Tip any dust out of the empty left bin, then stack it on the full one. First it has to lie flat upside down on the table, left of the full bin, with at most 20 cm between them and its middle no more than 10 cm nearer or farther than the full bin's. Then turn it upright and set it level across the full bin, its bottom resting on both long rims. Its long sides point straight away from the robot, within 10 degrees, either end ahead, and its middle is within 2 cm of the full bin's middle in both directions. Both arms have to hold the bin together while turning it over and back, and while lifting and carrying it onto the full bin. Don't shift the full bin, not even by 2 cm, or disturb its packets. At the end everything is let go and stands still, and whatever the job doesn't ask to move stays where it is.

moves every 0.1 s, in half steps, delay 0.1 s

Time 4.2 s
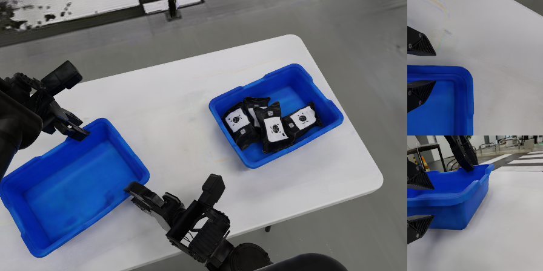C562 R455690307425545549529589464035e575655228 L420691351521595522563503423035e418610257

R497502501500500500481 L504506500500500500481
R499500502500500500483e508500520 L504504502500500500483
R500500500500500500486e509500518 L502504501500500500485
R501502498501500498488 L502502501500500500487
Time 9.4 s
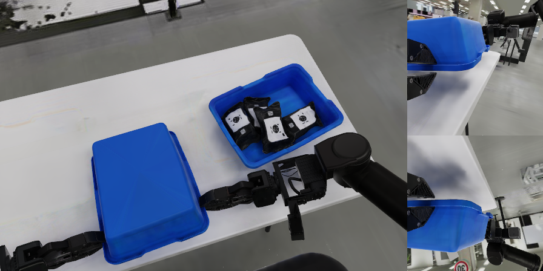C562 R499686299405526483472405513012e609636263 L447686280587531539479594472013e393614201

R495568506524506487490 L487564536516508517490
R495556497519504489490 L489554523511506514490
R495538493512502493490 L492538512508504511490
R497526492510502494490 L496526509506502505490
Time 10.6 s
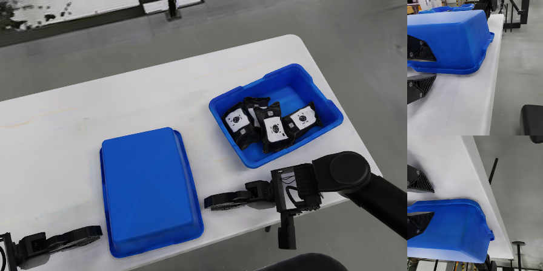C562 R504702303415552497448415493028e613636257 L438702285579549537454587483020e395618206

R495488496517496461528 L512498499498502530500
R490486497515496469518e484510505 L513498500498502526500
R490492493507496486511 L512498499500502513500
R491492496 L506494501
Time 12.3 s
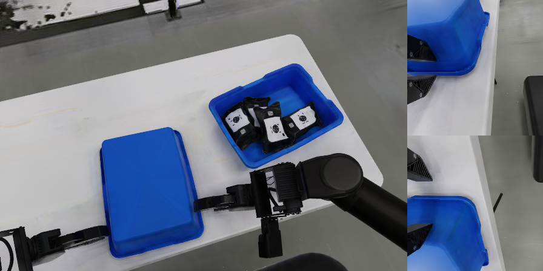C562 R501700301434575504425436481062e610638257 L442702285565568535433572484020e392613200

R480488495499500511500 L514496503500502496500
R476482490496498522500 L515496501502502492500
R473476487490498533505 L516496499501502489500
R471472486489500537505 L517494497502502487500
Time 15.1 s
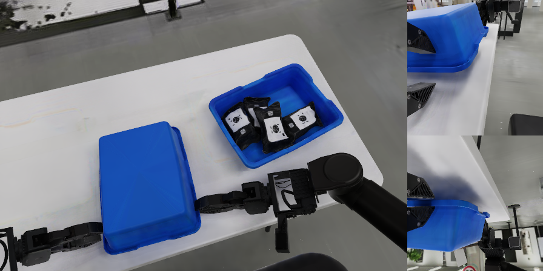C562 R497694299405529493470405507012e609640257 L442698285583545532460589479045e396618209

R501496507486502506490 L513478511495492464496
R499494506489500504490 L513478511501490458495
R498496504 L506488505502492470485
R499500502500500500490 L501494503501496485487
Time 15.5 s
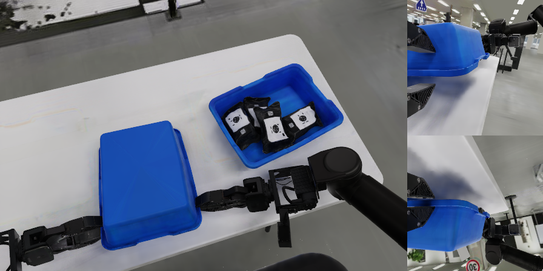C562 R497692301403524490475405517012e606640260 L445691287591519537489597476046e400623217

L496494503500498496481
R498500499502502501490 L496498500499500502485
R498500499504502502490 L496504498499500502481
R500500500505500503490 L496508498500500500481
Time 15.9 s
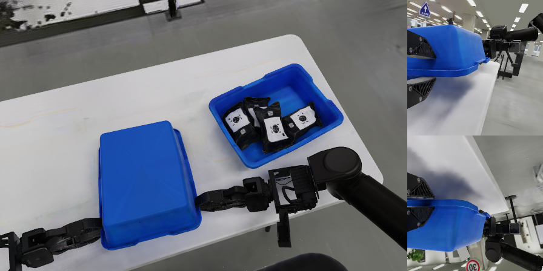C562 R497692301403524491475405517012e606640260 L444691287591517538492597476029e401624218

L500504500501500498483
L501500503501500498486
L502496505501500498489
L502496505501500498490
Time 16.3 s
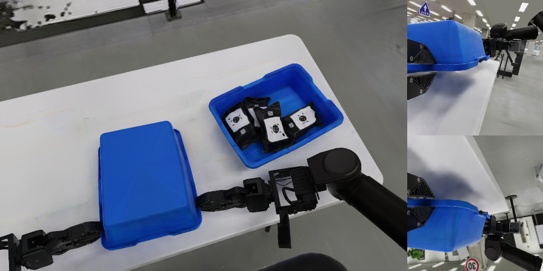C562 R497693301403523491475404515012e606640259 L443692286591517538492597476012e401624218

L502496505500500500495
L503496504500500500495
L503496504501500498495
L504496502
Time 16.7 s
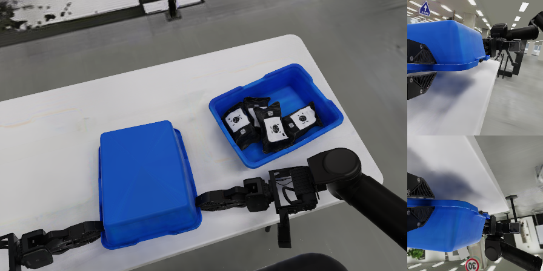C562 R497692301403523491476404515012e606640259 L443692287591517538492597476012e401624218

hold
hold
hold
R505488494496498503490 L510486494499498497490
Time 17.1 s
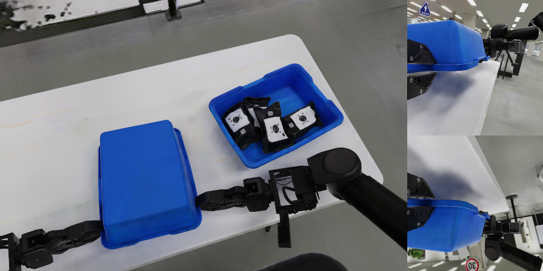C562 R497692301403523491476404515012e607640259 L443692287591517538492597476012e401624217

R513476491494496504490 L518474486499496493490
R522456486489494508490 L528456478497494487490
R526442484486492511490 L536446473495492484490
R529426485481492511490 L537432474492490480490
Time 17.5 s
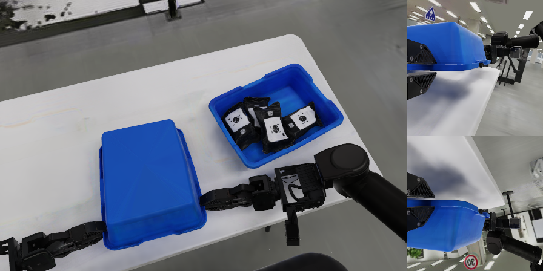C562 R500686300403519488479404519012e609638260 L447685285590512542499597474011e399622211

R531420491479494512490 L540426477488490479490
R527418500476498513490 L538424485485492477490
R525424503473500509490 L535422493483492476490
R523428507471502504491 L532420502483492476490
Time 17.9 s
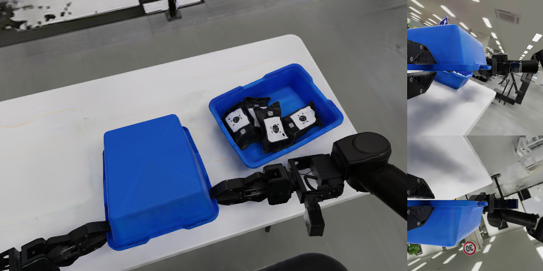C562 R506669300402508484487407535011e614633262 L454670283587502549517593466011e395618200

R519426512471502504491 L530424508480494477490
R516424517469504505491 L529426514478496476490
R516422521466504506491 L527426518478498476490
R515420528466506506490 L530422526476498477490
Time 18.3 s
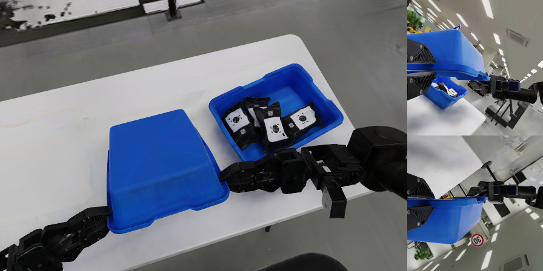C562 R510654304401501487492417555011e621624264 L458653287584494554535582455013e393612196

R514420531465508503490 L529422532476498477490
R516418535463508502490 L533420536472496475490
R517418537461508503490 L536420540469496476490
R518422540459508502490 L538422541469496476490
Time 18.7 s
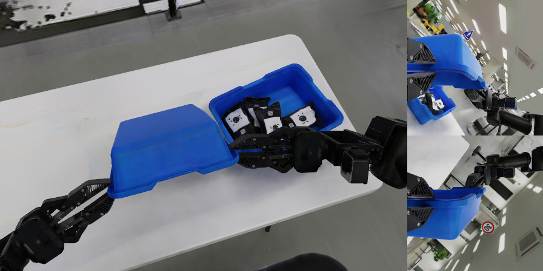C562 R514637313400496495499435576013e628612266 L462637296579491561552563442014e390606195

R517426542460510500490 L539426544469496476490
R521434544461510498490 L543434544469496478490
R522440542461508498490 L546438543469496481490
R524448543461510498490 L547446541469494482490
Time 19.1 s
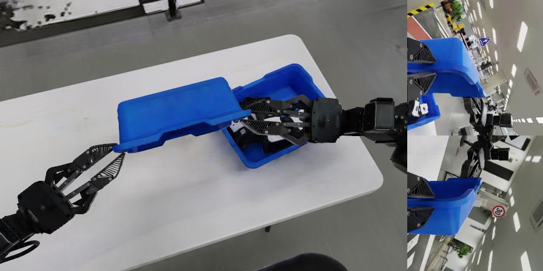C562 R519623324400495506507462592014e634597267 L467624308573493568565536434015e389601195

R525454544462510497490 L549450542469492482490
R527464545463510498490 L550458543469492482490
R528468547463510498490 L551462545469492482490
R530476548462510495490 L551468545469492482490
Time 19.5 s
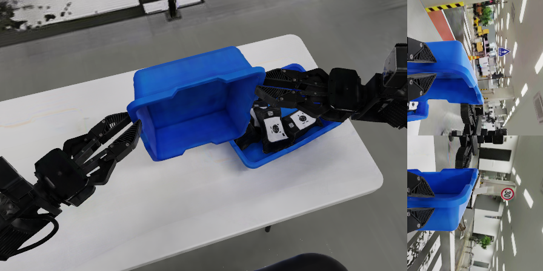C562 R526616335401501517517491598015e636583266 L475617319566503575575508434016e388601199

R529478550464510496490 L551474545470492483490
R530486553464510496490 L552484548470492483490
R533490554464510496490 L553490551469492482490
R535496560467512495490 L551500554467492481490e536548585
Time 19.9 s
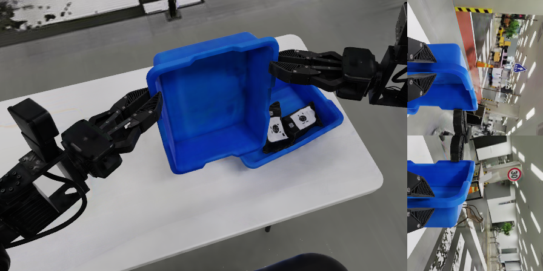C562 R532615345403509524525515596016e636575265 L482615328560513579580485441016e390606210

R534500561467512495490 L550506556467492481490e544546586
R535510564469514496490 L549516560468490480490
R537514565470516497490 L548520561468490480490
R536526567469518496490 L548532561469490478490
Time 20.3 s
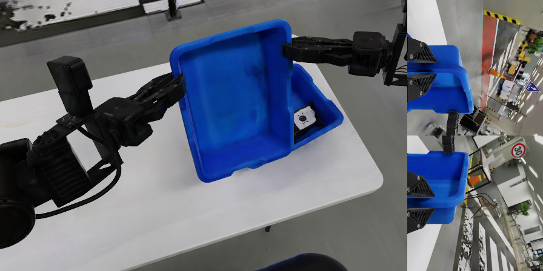C562 R540618358407521529536538586016e636577266 L492618339557526578580460455016e398615227

R536530567471518495490 L547538563469488478490
R537540570474518494490 L547550563468488475490
R537546574476520495490e459572547 L545558567469486476490
R534560575477522493490 L542572569468484475490
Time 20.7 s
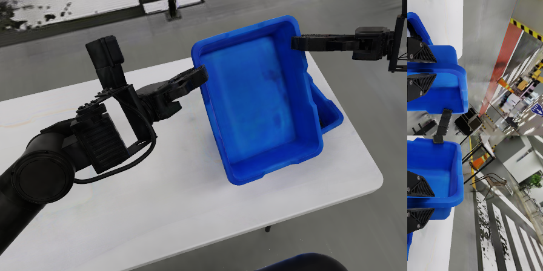C562 R550630373414537536551553568016e631593273 L503629353555537575574437477016e412622242

R535568573478522491490 L542580568468484475490
R532570567482520491490 L537588565470484474490
R530574562485518490490 L534590561472486475490
R525572553487516491490 L529586554476486477490
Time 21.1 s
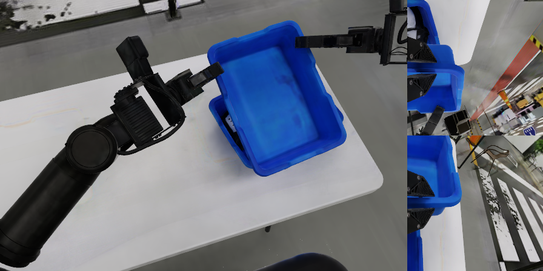C562 R558644386423548542564556552017e623602281 L510642364554543572564424497016e425626250

R522568546488516492490 L524576550478486480490
R515556537493512492490 L521562539484490483490
R513548529494510495490 L518552531486492487490
R507536521495508497490 L512538526490494488490
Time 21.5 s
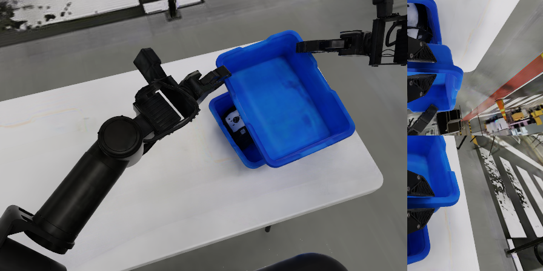C562 R564660396434559546575553540017e614605289 L517660374555547569552416516018e438629255

R505530516495506497490 L509530522493494492490
R500526509 L505526513496498494490
R496526503496500500490 L504524506497500496490e502488510
R496524500 L501522503e496488509
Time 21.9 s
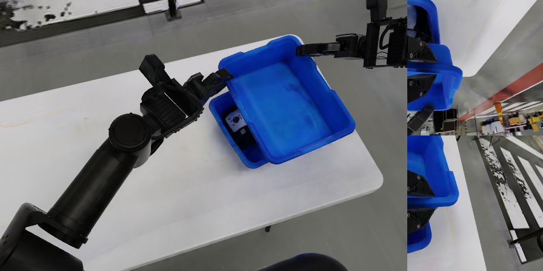C562 R566667399437562547578552536017e610606291 L518667377555548568547415523018e443628258

R496520500 L501518503
R496514500 L499512502
R497510501501500503490 L497508501
R499504502503500504519 L498504499504500500517
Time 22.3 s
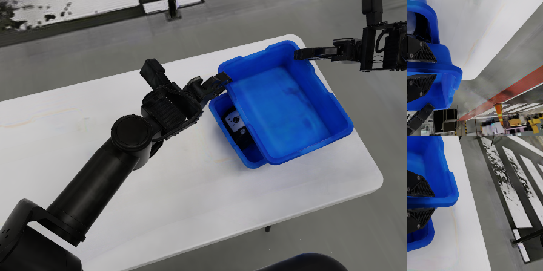C562 R566670399437562546578552535017e609607293 L518670377555549568547415523017e443627259

R504502502503500504519 L496502498504500500517
R503500499501500503516 L496504498502500501515e488494501
R504500502500502500506 L491508500501500503506e487492503
R504500502 L491506500
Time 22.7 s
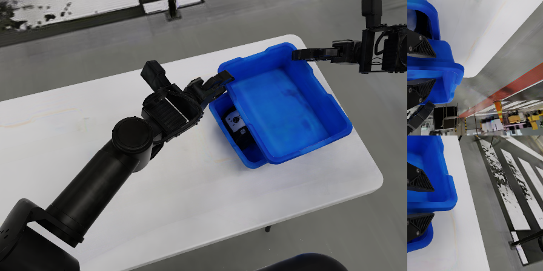C562 R565671399436561547577553537032e609607292 L519670377556547569545414522032e442627258

R504496502 L493504501
R504498500 L493506501
R504498500 L492506503
L493506501
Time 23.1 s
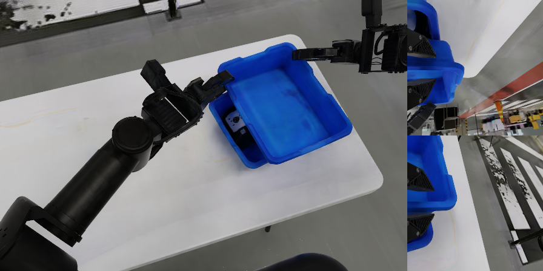C562 R565671399436561547577553536033e609608292 L518670377556547569547414521033e441626259

L495504502
hold
hold
hold
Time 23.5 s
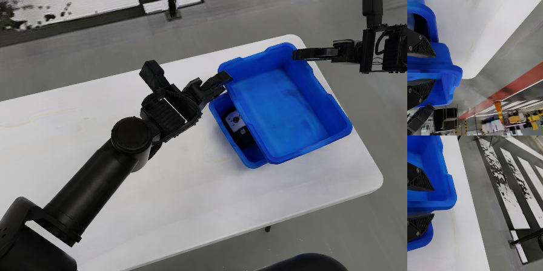C562 R566671399436561547577553536033e609607292 L517670377555547569547414521033e441626259

hold
R512490495500500500519 L488492488500500500519
R524482487500500500519 L478486476500500500519
R545464477500500500532 L463474457498498499532
R554454467500500500523 L455464442499500497523
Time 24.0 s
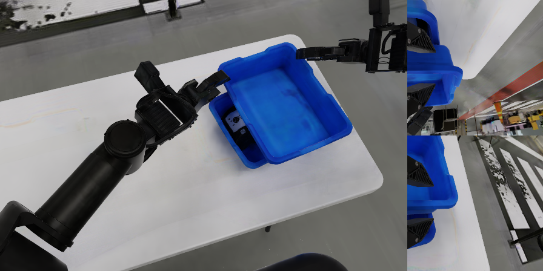C562 R569668397436561547577553536051e612606290 L514668374555548569548415521050e436627256

R559452467503500499525 L453458441501500498525
R556458467501500498516 L454464444500500500516
R541470476498500499510 L473470455501502498509
R528476485 L477480469
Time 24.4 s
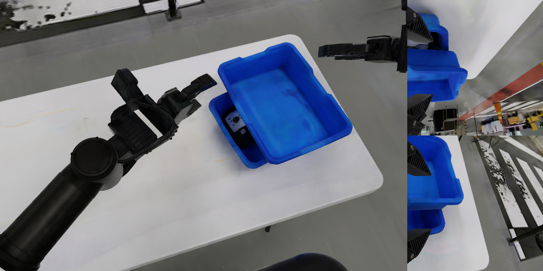C562 R580659391436561547577553535078e621601284 L504661363555548569547415521077e424629246

R511490492 L490490484
R504498497 L496496494
hold
hold
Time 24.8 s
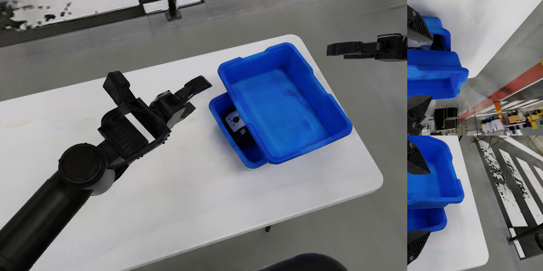C562 R583656390436561547577553535080e623599282 L502659361555547569547414521079e421629243

hold
hold
hold
hold
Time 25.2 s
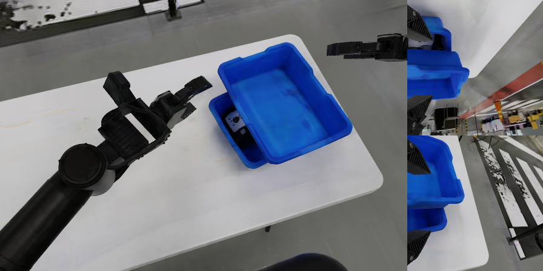C562 R583656390436561547577553535080e623599282 L502659360555547569547414521079e421629243

hold
hold
hold
hold
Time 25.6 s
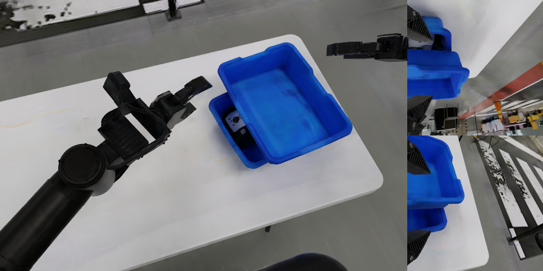C562 R583656389436561547577553535080e623599282 L502659360555547569547414521079e421629243

hold
hold
hold
hold
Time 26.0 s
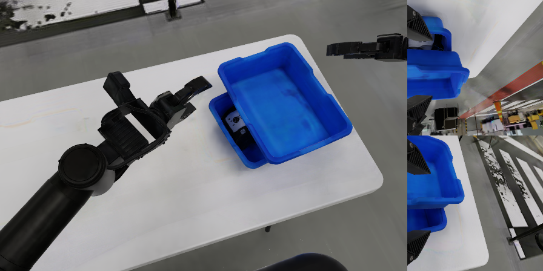C562 R583656389436561547577553535080e623599282 L502659360555547569547414521079e421629243

done
